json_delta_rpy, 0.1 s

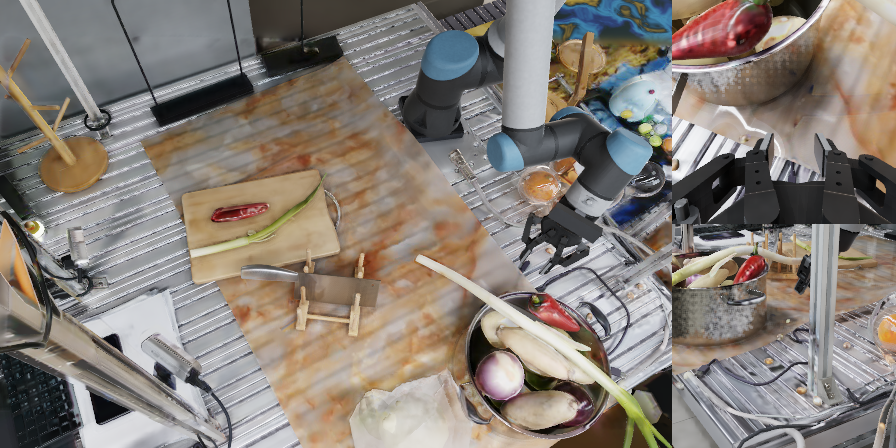R 468 86 110, 33 -37 -87, -72 -69 2, 37. Camera 787 -430 1036, -45 11 -89, 17 98 4

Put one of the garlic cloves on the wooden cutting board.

{"arm": {"position": {"x": 5.5, "y": 3.1, "z": -7.2}, "rotation": {"roll": 0.0, "pitch": -0.1, "yaw": 0.4}, "grip": 0.36}}
